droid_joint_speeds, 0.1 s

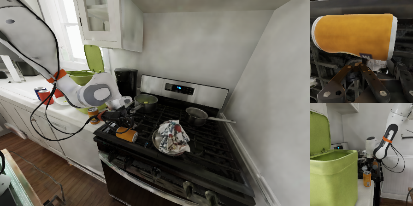R joints -14 8 -16 -140 -36 162 -5, 467 -281 21, 12 -32 -94, -13 93 -33, 47. Camera 139 -589 438, 82 37 -44, 46 -88 10

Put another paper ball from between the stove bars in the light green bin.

[0.14, -0.46, 0.07, -0.10, 0.14, -0.37, 0.02, 0.93]
